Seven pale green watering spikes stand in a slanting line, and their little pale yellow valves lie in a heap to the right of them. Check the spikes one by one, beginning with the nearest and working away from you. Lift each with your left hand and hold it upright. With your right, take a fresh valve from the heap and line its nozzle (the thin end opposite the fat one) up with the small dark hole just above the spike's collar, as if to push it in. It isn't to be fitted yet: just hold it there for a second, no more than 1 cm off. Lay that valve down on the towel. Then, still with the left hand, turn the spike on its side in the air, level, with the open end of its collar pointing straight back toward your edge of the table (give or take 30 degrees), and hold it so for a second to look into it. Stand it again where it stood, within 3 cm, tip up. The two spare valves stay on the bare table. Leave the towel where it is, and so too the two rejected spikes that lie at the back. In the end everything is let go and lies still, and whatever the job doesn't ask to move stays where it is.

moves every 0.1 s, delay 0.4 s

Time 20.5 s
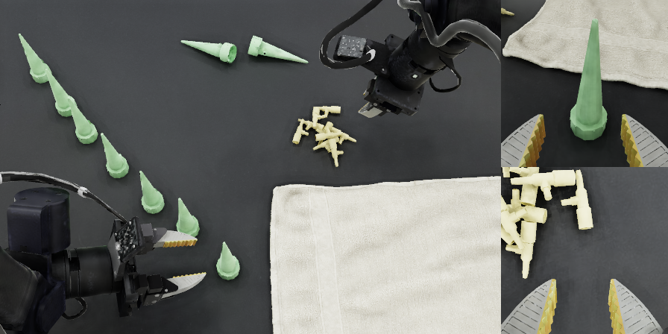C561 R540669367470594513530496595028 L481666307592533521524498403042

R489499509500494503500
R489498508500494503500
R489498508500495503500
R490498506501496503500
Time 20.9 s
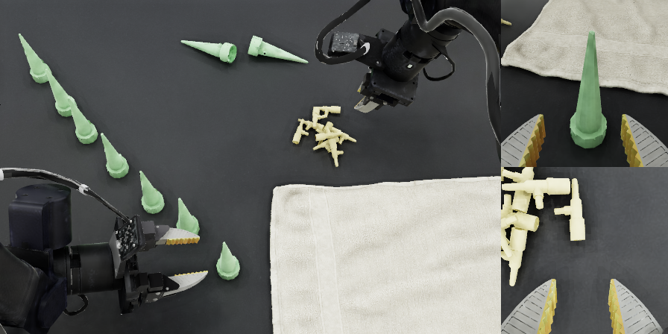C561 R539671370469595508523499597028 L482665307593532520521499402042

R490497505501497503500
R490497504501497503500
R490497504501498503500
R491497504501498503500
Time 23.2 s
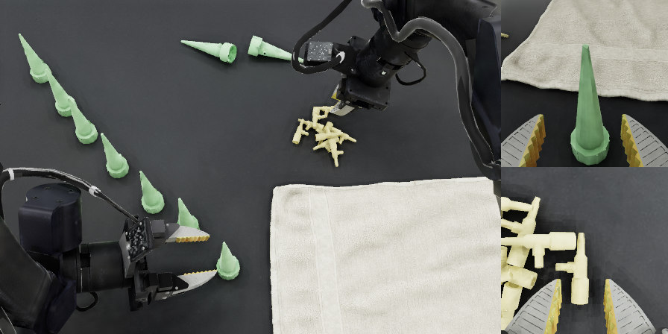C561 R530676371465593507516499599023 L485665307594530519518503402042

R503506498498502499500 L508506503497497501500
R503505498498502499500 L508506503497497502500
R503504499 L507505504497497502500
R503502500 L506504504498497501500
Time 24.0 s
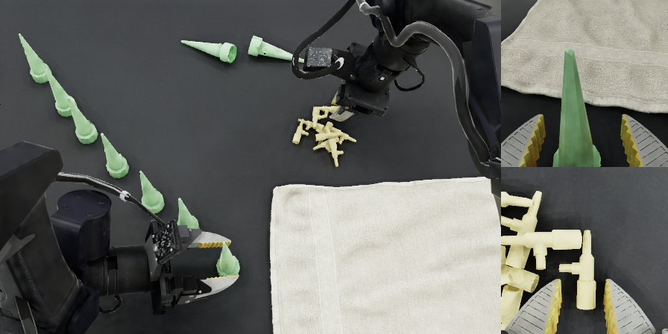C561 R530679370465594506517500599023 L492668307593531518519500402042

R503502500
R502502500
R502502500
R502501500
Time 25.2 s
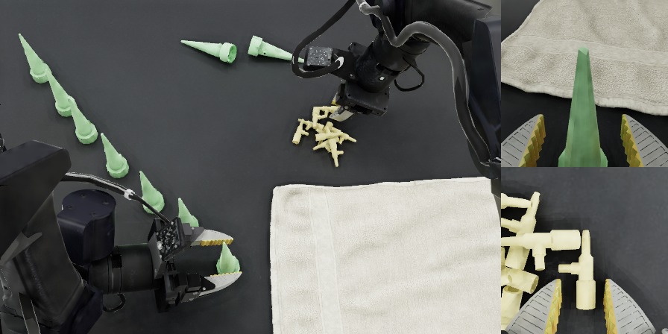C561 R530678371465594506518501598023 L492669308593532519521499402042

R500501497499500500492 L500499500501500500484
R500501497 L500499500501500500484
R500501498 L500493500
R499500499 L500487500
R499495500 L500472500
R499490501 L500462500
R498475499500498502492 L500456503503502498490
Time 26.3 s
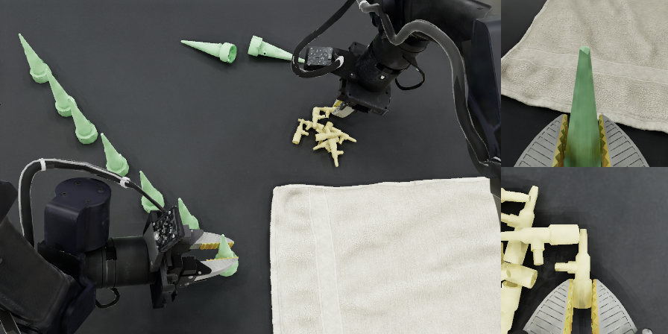C561 R531678370467594504518502598009 L492661308592534518521496402017

R468461481506484516492 L501469524509509495490
R464461475505481519492 L500472530506511496490
R460459469505479522492 L501472540507512496490
R458456468506478524492 L501477543509514495490
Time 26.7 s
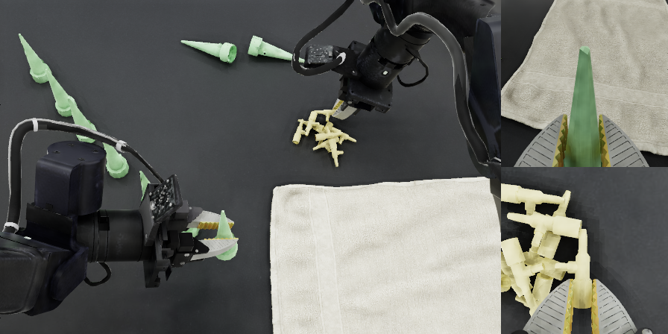C561 R530675366465594497513508599009 L492650310592536514517493402017

R459450469507479524492 L501482539510513494490
R461446471507480524492 L500485537511512493490
R466449477507484521492 L500487528511510494490
R471452481508487520492 L499490522510508494490
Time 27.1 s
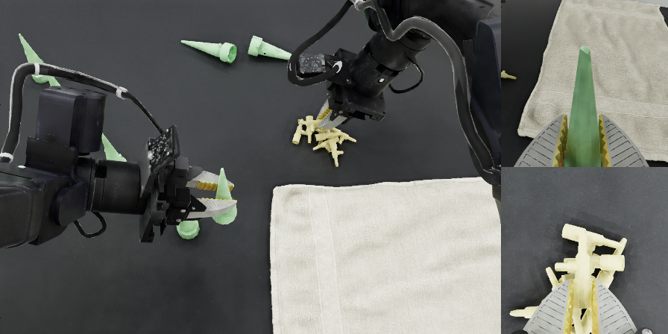C561 R522671359454588490497510599009 L492644320593537505509490401017

R475455483507489517492 L499492517509506494490
R478457483506491515492 L498494515506504494490
R480459486506492514492 L498495513504503495490
R482461488506493513492 L497496512503502495490
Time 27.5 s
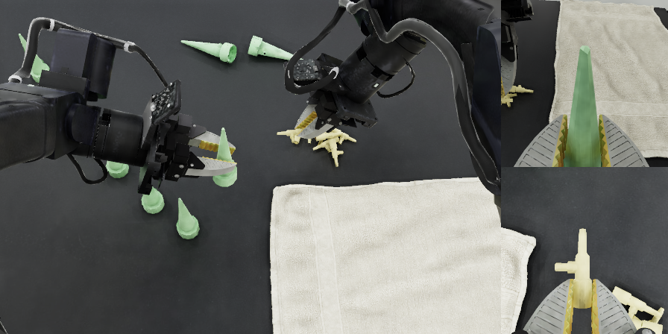C561 R514663351442579481480508598009 L493641329593536496499493400017

R485464489506494512492 L497496511503502496490
R486465491506495511492 L497496510502502496490
R486465491506495510492 L497497511502501496490
R486465491506496509492 L497497511503501495490
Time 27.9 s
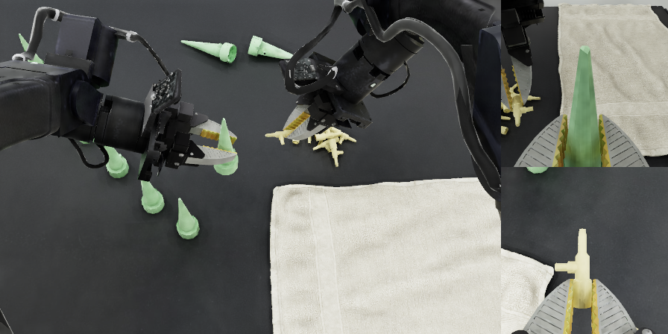C561 R510658347437574477472506596009 L493639332593535494494497400017

R487466492506496509492 L497498509502501496490
R488466492506496509492 L497497508501500496490
R489469493506497508492 L497498508501500496490
R490471495506497508492 L497498508500500496490
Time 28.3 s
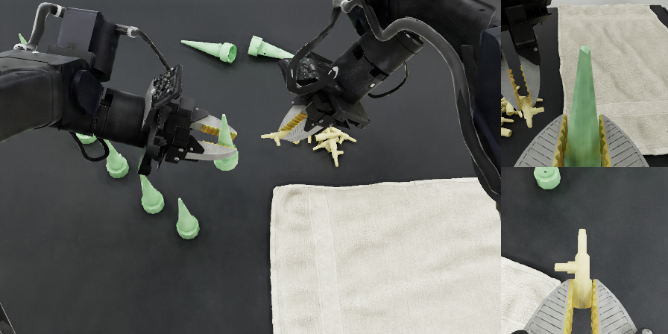C561 R508655345434571475469504595009 L493639333593535492493498400017

R491472495506498507492 L497498508500500496490
R492473495506498507492 L498498506501500497490
R492473495505498507492 L499498503
R492474495505498507492 L500498501
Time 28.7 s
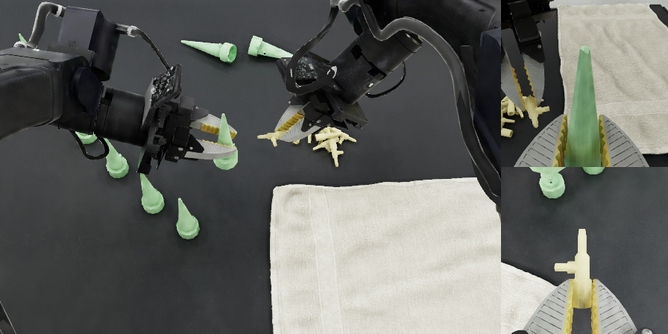C561 R507654344433570474468504595009 L493639333593535492492498400017

R493478496505498506492
R496485496503499504492
R498494498
hold
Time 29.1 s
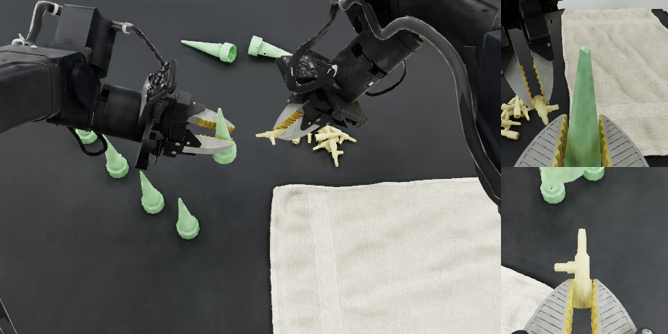C561 R506651344432569475467501594009 L492638335594532492492499400017

hold
hold
hold
hold
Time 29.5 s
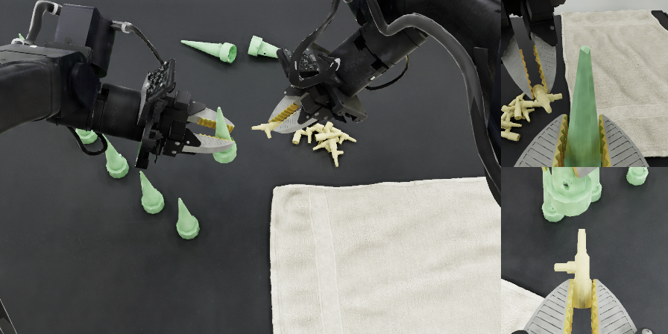C561 R505646343429566477466496594009 L492638335594532492492499400017

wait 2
R501501499500501497492
R501500498500503494492
R501497496501506487492
R502493496503509481492
R504491495503512477492
R507493495502515475492
R506498497501514478492
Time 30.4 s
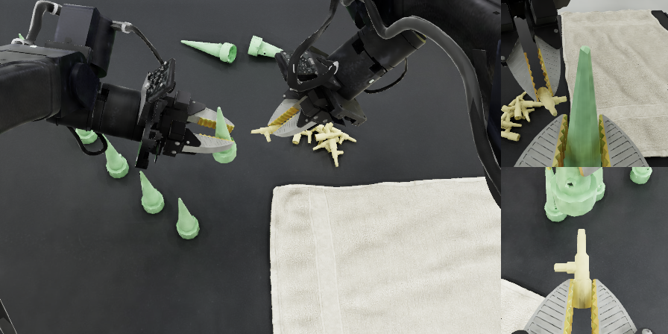C561 R505647342430568476466498594009 L492638335594532492492499400017

R504501499501512483492
R503503500500509488492
R502502500500508490492
R500499500501507491492
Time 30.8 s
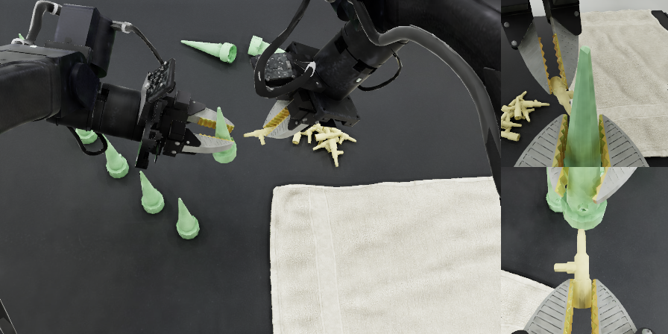C561 R503642338442580485472499596009 L492638335594532492492499400017

R501498501501505493492
R501498502502504495492
R501499504502504496492
R500498504502503497492
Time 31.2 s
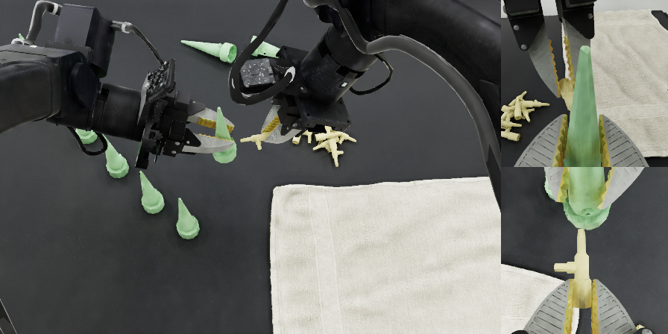C561 R502643337451586488479501598009 L492638335594532492492499400017

R501498504502503498492
R502497505502503498492
R503497505502502498492
R503498504502502498492
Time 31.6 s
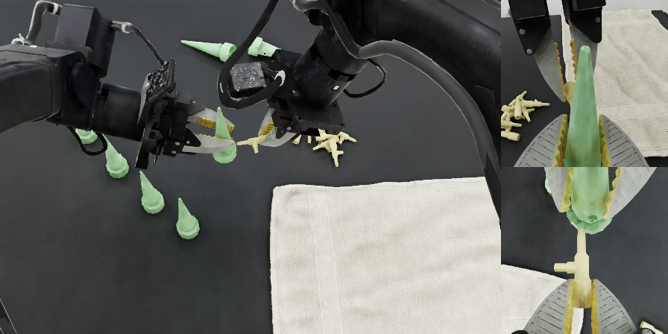C561 R501643336454588489481502598009 L492638335594532492492499400017

R503498504502502498492
R502497504
R501497503
R500498503
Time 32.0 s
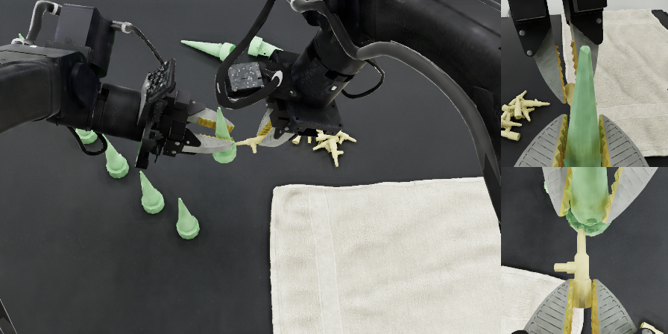C561 R501643336454588489482502598009 L492638335594532492492499400017

R500498502
R499498502
R499498502
R499498502
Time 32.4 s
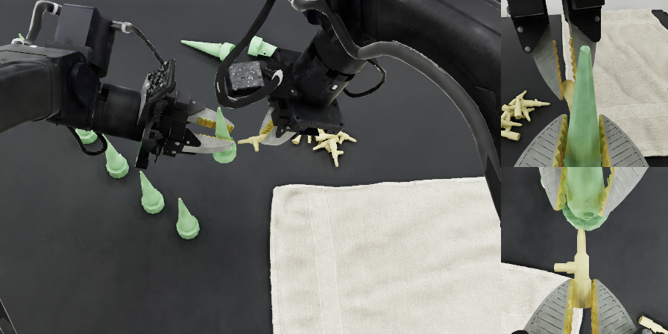C561 R502643336455589491483502599009 L492638335594532492492499400017

R499498501
R499498501
R499498501
R499498501
R499498501
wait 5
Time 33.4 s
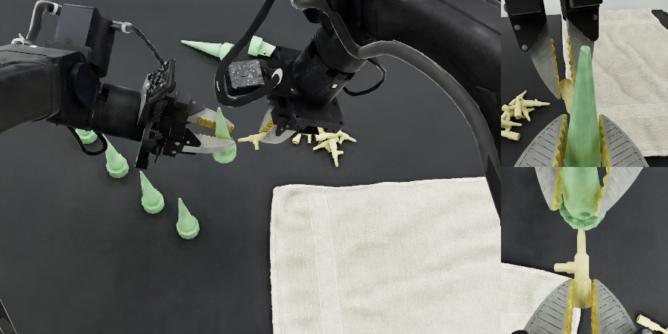C561 R502643337455589492483501599009 L492638335594532492492499400017

hold
hold
hold
hold
hold
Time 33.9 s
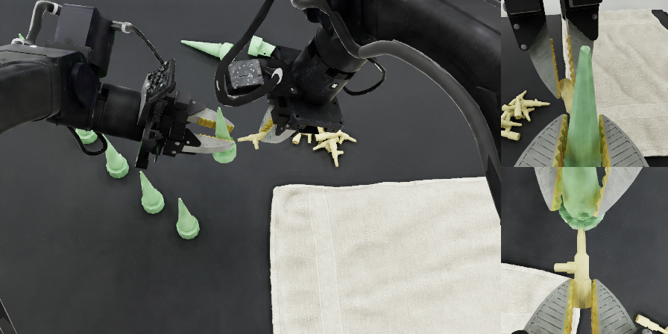C561 R502643337455589492483501599009 L492638335594532492492499400017

hold
hold
R505501500
R511501501
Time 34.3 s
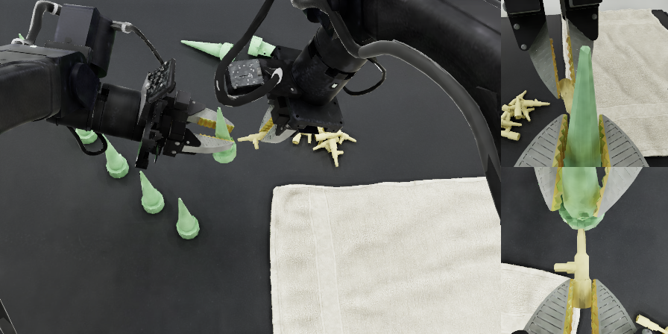C561 R502643337455589492483501599009 L492638335594532492492499400017

R521508497
R529517492500500499492
R534529484498500498492
R532538478497500496492
R531542474496499496492
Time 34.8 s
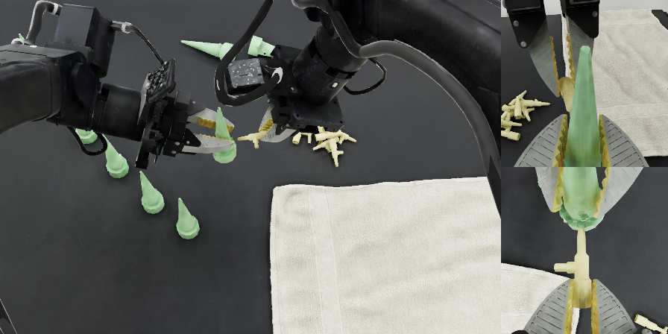C561 R502642337455589493483500599009 L492638335594532492492499400017

R531542473496499495492
R532542474497500495492
R531543475497500495492
R526546479497500495492
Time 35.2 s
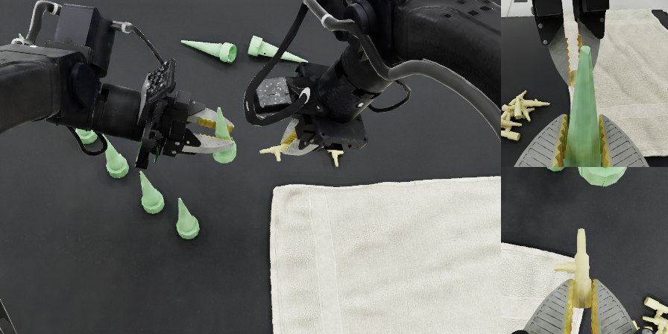C561 R509648334455589495483498599009 L492638335594532492492499400017

R521549483496500495492
R516545486496500496492
R514544486494500496492
R514539485492501496492
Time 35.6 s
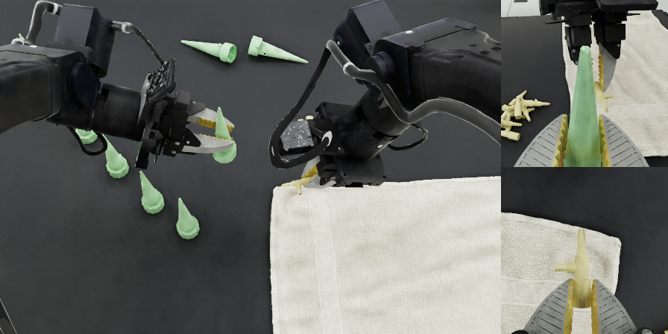C561 R516659328456590495483497599009 L492638335594532492492499400017

R514532485491501496492
R514525486492501496492
R513522487493501496492
R513522487493501496492
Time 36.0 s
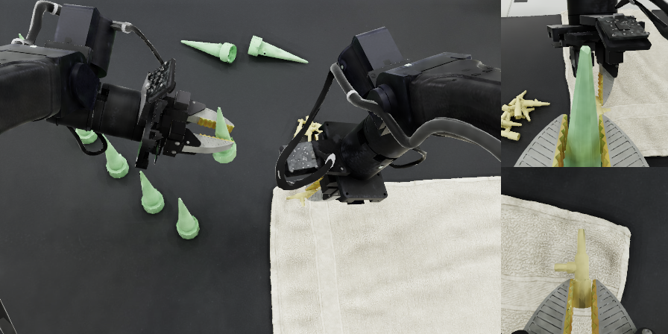C561 R517667328457590498482493598009 L492638335594532492492499400017

R513522487493501496492
R513521487493501496520 L500500500489496501490
R510517489494500497520 L500500500479493502490
R506505494497500498514 L500501500466489504490
R503496497 L500500500459487505490
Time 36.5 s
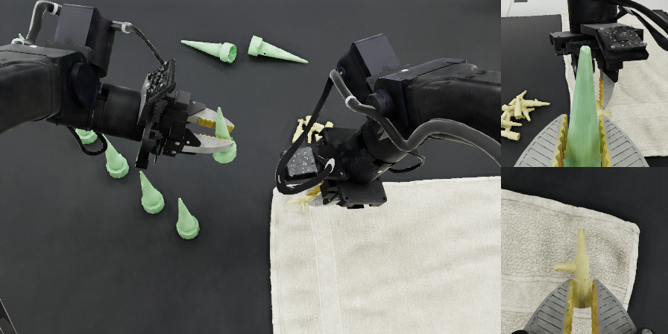C561 R517669328457590497482495598009 L492638335594532492492499400017

R502486498 L500500499459487505490
R501479500 L500500500464488504490
R499473505 L500500500470490503490
R497469511506500502500 L500500499475492503490
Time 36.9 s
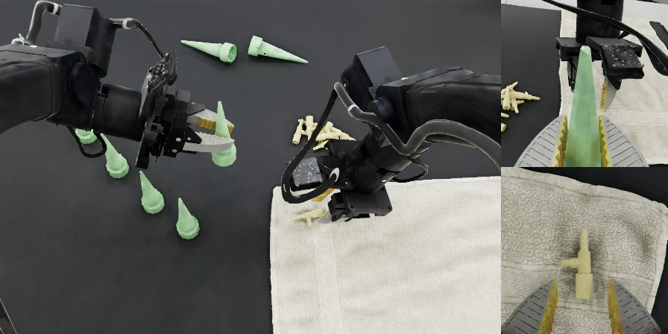C561 R520673325460591493483500599027 L492638335594532492499480402017

R496470514507500502500 L500500499480494502490
R496473513506500502500 L500500499481494502490
R496475512505500502500 L500500500481493502490
R497475511506500502500 L500500499479493502490
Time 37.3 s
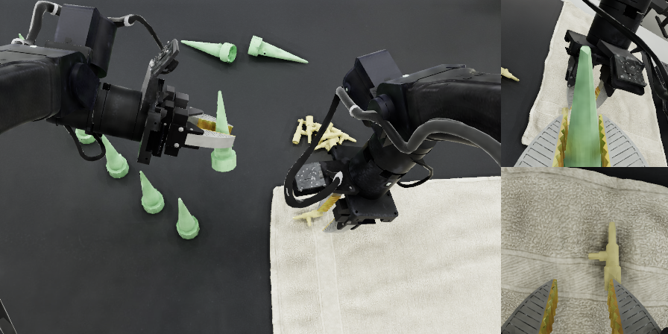C561 R522672322462592487483506598027 L492638335594532492510449415017

R496474511506500502500 L500500498478493502490
R497474511506500502500 L500500498480494502490
R497477511506500502500 L500500498472491503490
R497480511506500502500 L500500498464488504490
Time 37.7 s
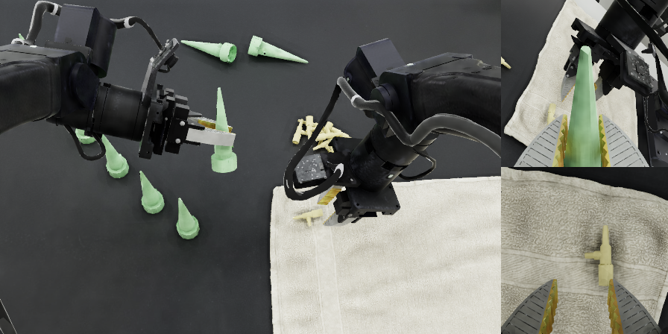C561 R522668322462592488483506598027 L492639335594532492516434426017

R497482510505500502500 L500500498456486505490
R497483510505500502500 L500500498452485505490
R497483510505500502500 L500500498454485505490
R497483510505500502500 L500499498457486505490
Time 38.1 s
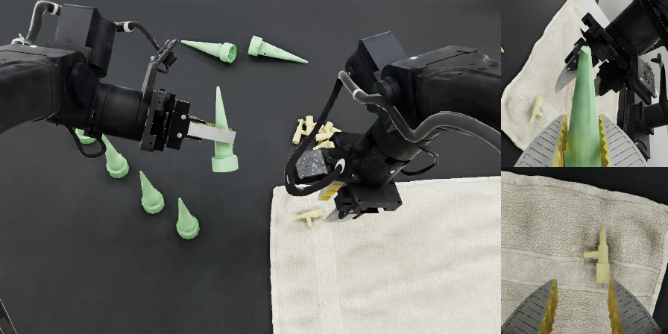C561 R522666323462592488483505598027 L492639335594532492523420444017

R497486508504500502500 L500499498469490503490
R498491505503500501500 L500499498482494502490
R499497501 L500499498490497501490
L500499498495499500490
